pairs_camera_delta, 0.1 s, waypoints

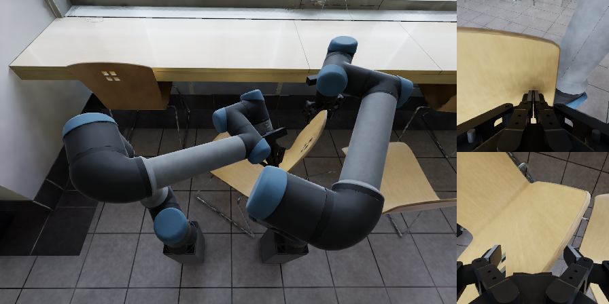R 361 -130 817, 9 64 76, 97 -22 7, 85. L 178 72 765, 34 92 19, -88 38 -27, 1. Camera 684, 1 -55 -83

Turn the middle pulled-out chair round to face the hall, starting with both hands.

R: position x=+0 y=-13 z=+6 rotation rx=+0.6 ry=-2.0 rz=-1.9 | L: position x=+12 y=-5 z=-1 rotation rx=-0.1 ry=+0.0 rz=+0.0 grip=-1
